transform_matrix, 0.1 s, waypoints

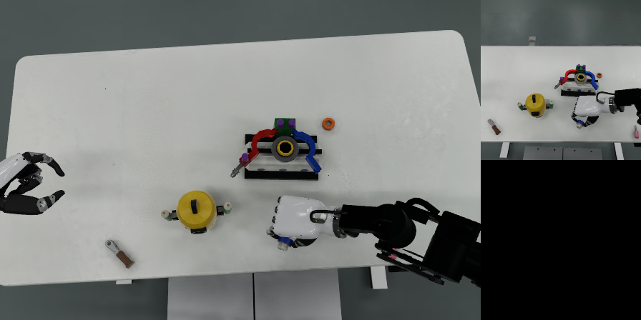R 264 -68 52, -46 21 -86, 42 91 0, 29, tips -42 125 188, -45 173 205, -49 122 152, -69 128 142, -89 134 133. L 349 346 220, 10 -86 -50, 99 12 1, 26, tips 37 98 198, 41 159 210, 44 111 155, 65 115 148, 87 119 142. Camera 158 27 959, 30 0 -95, 0 -100 0
right matrix: -0.782 0.420 -0.461 0.264 0.364 0.908 0.209 -0.068 0.506 -0.004 -0.863 0.052; gripper: 0.029; thumb: -0.042 0.125 0.188; index: -0.045 0.173 0.205; middle: -0.049 0.122 0.152; ring: -0.069 0.128 0.142; little: -0.089 0.134 0.133
left matrix: -0.052 0.993 0.105 0.349 0.501 0.117 -0.858 0.346 -0.864 0.008 -0.503 0.220; gripper: 0.026; thumb: 0.037 0.098 0.198; index: 0.041 0.159 0.210; middle: 0.044 0.111 0.155; ring: 0.065 0.115 0.148; little: 0.087 0.119 0.142

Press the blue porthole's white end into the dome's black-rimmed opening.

right matrix: -0.761 0.441 -0.476 0.264 0.379 0.897 0.226 -0.065 0.527 -0.008 -0.850 0.053; gripper: 0.000; middle: -0.049 0.122 0.151
left matrix: -0.052 0.993 0.105 0.351 0.500 0.117 -0.858 0.337 -0.864 0.008 -0.503 0.213; gripper: 0.063; thumb: 0.037 0.086 0.198; index: 0.040 0.173 0.210
